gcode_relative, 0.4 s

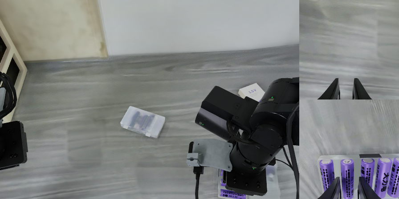R 136 -131 28, 2 2 -100, 97 -25 1, 21. L 179 280 122, 41 6 -91, 17 -99 1, 17. Camera -59 37 551, 62 -2 -79, -6 -100 -2

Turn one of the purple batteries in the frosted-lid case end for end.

T1 G91 G1 X-2.6 Y-3.4 Z-8.7 A-2.0 B1.7 C0.1 S19.6
T2 G91 G1 X0.0 Y0.0 Z0.0 A0.0 B0.0 C0.0 S18.0
